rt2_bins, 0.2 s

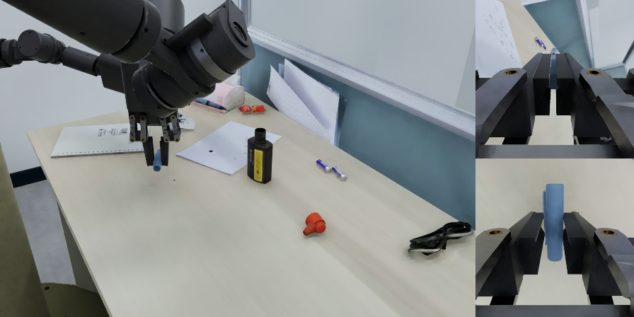R 338 -46 56, 1 4 -100, 88 -48 -1, 16. L 455 67 120, 62 -76 -19, -14 -34 93, 4. Camera 64 -815 511, 44 75 -50, 86 -51 0

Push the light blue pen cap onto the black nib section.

0 155 128 137 140 130 64 255 128 129 128 129 128 128 255
